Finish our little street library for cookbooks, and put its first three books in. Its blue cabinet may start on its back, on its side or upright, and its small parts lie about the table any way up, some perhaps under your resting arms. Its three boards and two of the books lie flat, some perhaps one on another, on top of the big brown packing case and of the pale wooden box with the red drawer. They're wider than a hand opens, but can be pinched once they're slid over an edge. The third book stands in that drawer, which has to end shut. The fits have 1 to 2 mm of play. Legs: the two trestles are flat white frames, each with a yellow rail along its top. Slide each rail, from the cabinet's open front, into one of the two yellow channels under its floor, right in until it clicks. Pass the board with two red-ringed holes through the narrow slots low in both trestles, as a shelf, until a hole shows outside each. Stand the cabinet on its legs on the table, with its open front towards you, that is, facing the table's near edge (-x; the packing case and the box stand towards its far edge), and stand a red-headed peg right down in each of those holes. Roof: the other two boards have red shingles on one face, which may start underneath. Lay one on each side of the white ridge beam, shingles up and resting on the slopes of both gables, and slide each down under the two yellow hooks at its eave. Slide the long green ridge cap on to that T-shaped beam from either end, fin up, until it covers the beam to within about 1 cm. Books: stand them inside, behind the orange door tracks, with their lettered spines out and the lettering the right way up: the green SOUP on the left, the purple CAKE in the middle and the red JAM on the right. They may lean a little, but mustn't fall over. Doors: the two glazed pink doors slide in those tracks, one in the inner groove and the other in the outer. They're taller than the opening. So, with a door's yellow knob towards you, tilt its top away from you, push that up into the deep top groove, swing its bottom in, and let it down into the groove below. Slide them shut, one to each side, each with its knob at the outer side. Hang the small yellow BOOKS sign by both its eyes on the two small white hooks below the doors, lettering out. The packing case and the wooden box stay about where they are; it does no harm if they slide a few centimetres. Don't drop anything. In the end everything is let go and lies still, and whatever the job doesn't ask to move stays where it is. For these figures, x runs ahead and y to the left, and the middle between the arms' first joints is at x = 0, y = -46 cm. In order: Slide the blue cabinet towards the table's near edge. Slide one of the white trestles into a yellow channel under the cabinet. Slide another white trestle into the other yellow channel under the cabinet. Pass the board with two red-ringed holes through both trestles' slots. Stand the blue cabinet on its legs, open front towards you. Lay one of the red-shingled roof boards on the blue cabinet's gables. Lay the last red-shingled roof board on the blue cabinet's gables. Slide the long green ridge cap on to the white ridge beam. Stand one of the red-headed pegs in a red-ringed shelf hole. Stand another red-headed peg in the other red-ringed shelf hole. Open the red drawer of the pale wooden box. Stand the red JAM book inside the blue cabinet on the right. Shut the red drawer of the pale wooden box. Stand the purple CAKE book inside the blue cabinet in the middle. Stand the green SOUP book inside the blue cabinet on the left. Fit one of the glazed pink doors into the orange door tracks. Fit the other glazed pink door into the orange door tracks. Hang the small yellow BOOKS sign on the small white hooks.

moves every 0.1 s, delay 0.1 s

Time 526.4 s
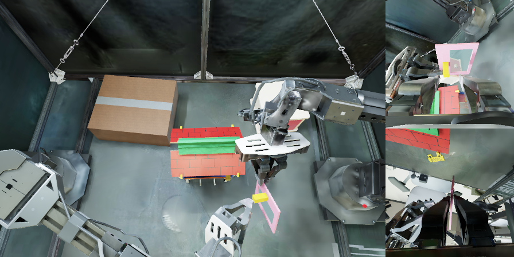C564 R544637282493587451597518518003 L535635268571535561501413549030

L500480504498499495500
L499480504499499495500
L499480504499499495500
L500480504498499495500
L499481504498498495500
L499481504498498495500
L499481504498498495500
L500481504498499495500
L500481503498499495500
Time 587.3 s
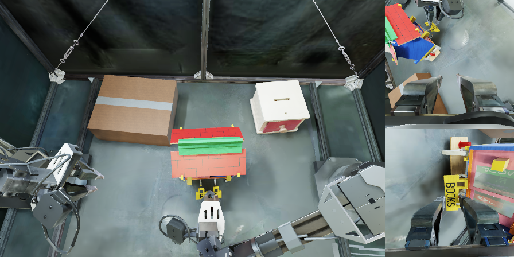C564 R516681282496567574498426567022 L448642282556582506554458573022

R498506505
R499503503
hold
hold
hold
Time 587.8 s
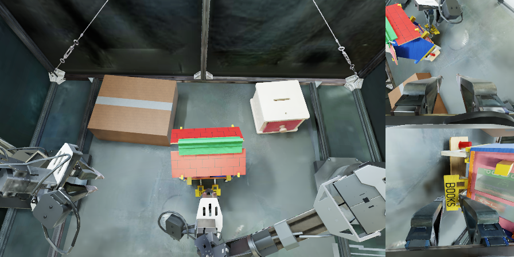C564 R516683284498567574498426567022 L448642282556582506554458573022

R500502500501501500490
R501504500
R502503500
hold
hold
hold
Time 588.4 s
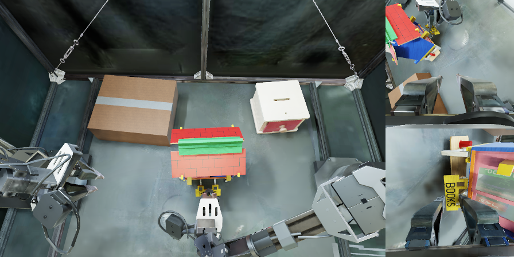C564 R516683284499566575500425566022 L448642282556582506554458573022

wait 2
R501502501501500499490
R501503502
R501503503
R501502502
R501503502
R502504503
R501504504501501499490
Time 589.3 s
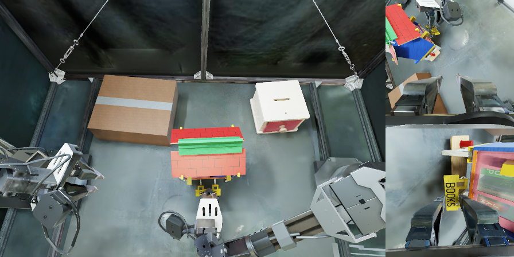C564 R516685285499566575499425566022 L448642282556582506554458573022

R502504505
R501503505
R501503504502501500490
R500503505
R501504504
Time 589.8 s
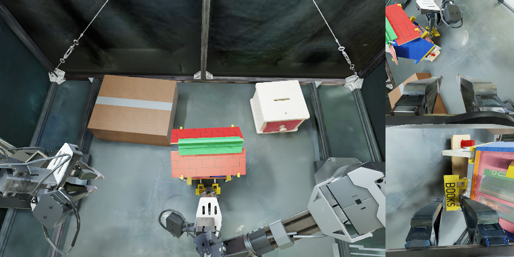C564 R516686286500565576499424565022 L448642282556582506554458573022

R501504504502500500490
R501503505
R501504505503500499490
R502503505504500499490
R502503504505500500490
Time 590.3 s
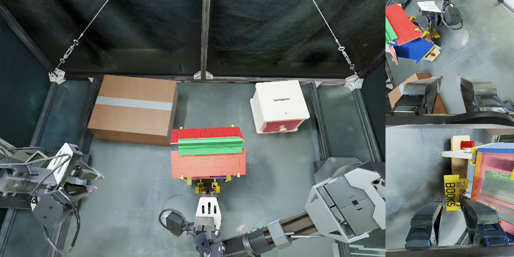C564 R516687287499562578499422562022 L448642282556582506554458573022

R502502503505501500490
R502502503506501499490
R501501502506500500490
R500501500506500500490
R500501499505499500490
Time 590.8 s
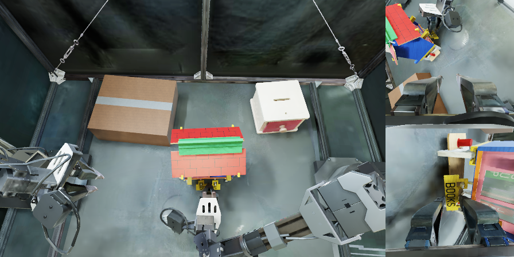C564 R516688290500555584500416555022 L448642282556582506554458573022

R500501498503500500490
R500501497
R500501497
R500501497
R499500497
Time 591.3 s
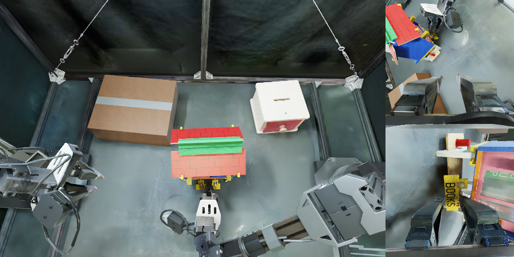C564 R516688290501552585500415552022 L448642282556582506554458573022

R500500497
R500501498
R500500498
R500501497
R500500497
R500500497
R500500497
R500500497
R500500498
R500500497
R500500498
R500500498
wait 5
R500500500
R500500500
hold
hold
R501501501500500500514
R500500501500500500508
R500500501500500500506
R501499503
R500499504
R500499504
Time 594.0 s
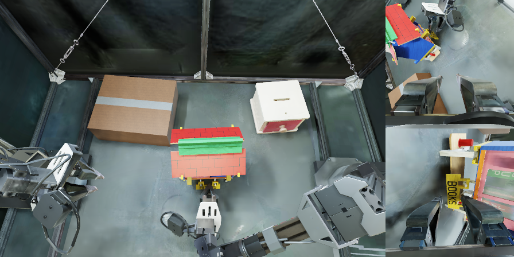C564 R516689288500553585499415553030 L448642282556582506554458573022

R500498504
R500498504
R500499505
R500498504
R500499505
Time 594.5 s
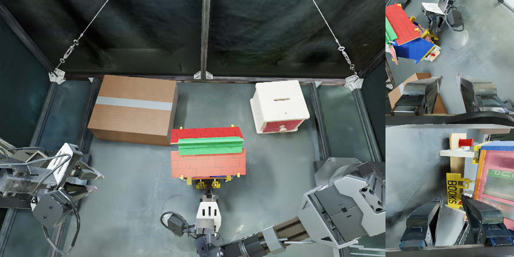C564 R516689288500553585499415553030 L448642282556582506554458573022

R500499505
R500499505
R500499505
R500499505
R500499505
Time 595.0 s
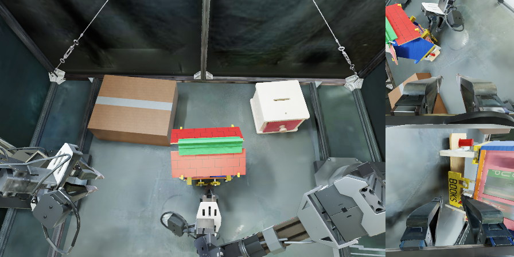C564 R516689288500553585499415553030 L448642282556582506554458573022

R500499504
R500499503
R500500502
R501500502
R501500502
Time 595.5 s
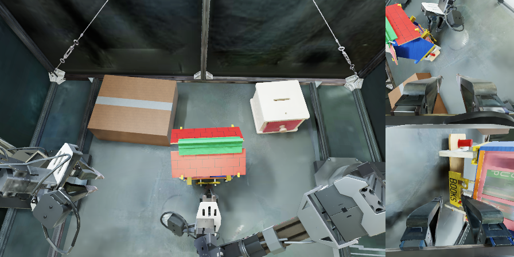C564 R516689289500553585499415553030 L448642282556582506554458573022

R500500502
R500500502
R500499502
R500499502
R501500502
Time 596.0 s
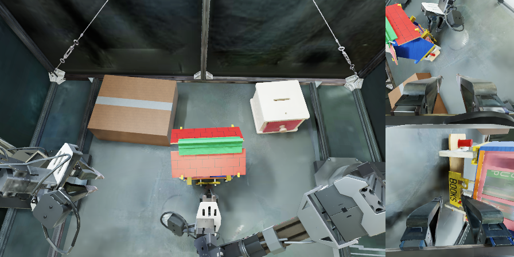C564 R516689289500553585499415553030 L448642282556582506554458573022

R501500502
R500500502
R500499502
R501500502
R500500502
R500500502
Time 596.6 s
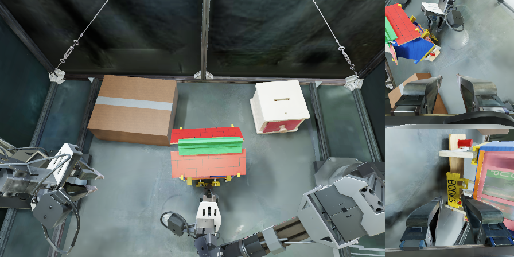C564 R516689289500553585499415553030 L448642282556582506554458573022

R501500502
R500499502
R500500502
R500500502
R500499502
R500500502
R500500502
R500499502
R500500502
R500499502
R500499502
R500500502
R500500502
R500500502
R500499502
R501500502
R500500502
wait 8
R501487492
R501476485
R502462475498499501500
R504453465496497503500
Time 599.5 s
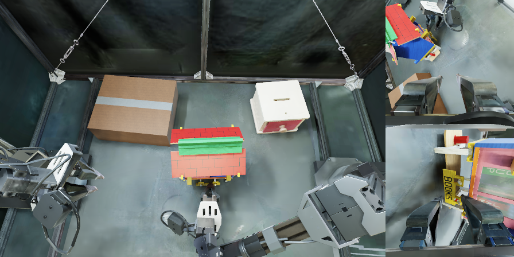C564 R517684287503552586499414552030 L448642282556582506554458573022

R510443459494494503500
R515437457492493503500
R522433459491492504500
R527433462490492503500
R533433468489491502500
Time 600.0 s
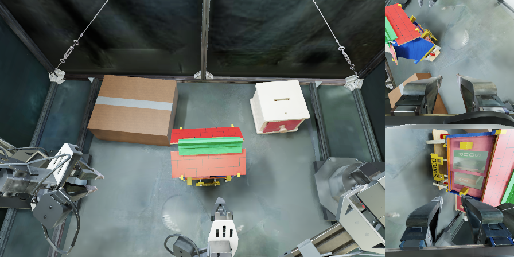C564 R524659271494560580497420559030 L448642282556582506554458573022

R538436474488490501500
R544439482487488501500
R548441488487486500500
R551448497487484500500
R552454504486483500500
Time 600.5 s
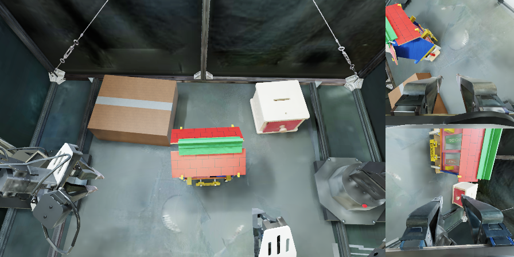C564 R542632264480573566487432572030 L448642282556582506554458573022

R549467512486482500500
R545478517486481501500
R539494518486480502500
R534506519487479502500
R525524517487478504500
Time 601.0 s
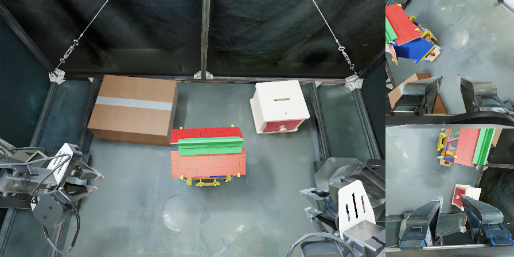C564 R560622272465583544471446579030 L448642282556582506554458573022

R518536515487477506500
R508550510487479508500
R502558505487481509500
R498542500492489505500
R498521497496495501500
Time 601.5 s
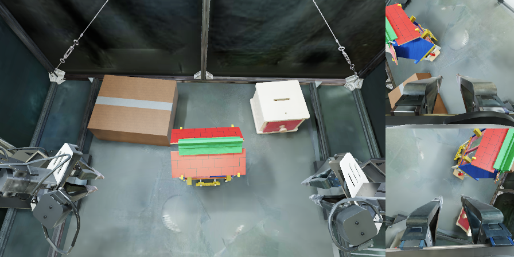C564 R567639279445582512453457577030 L448642282556582506554458573022

R498509494500497499500
R498506495
R498505496
R497505495
R497504495
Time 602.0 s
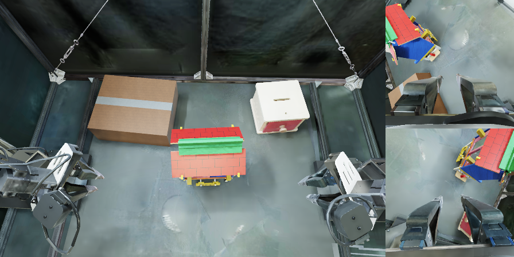C564 R568641279444582511452457577030 L448642282556582506554458573022

R498504495
R498504495
R498504495
R497504495
R497505495
R498504495
R498504496
R498504496
R498504496
R498504496
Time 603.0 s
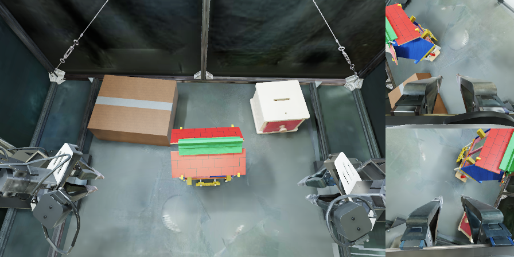C564 R567641279444582511452457576030 L448642282556582506554458573022

R498504496
R498504495
R498504496
R499504496
R499504496
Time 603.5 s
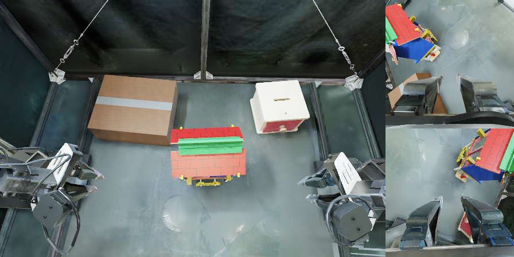C564 R567641279444582511452457576030 L448642282556582506554458573022

R498504496
R499504495
R498504496
R498504496
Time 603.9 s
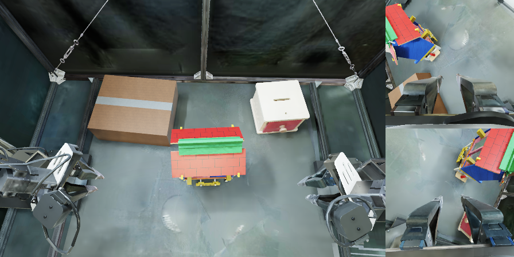C564 R567641279444582511452457576030 L448642282556582506554458573022

R499504496
R499504496
R498504496
R498504496
R499504496
R499504496
R498504496
R498504496
R498504496
done
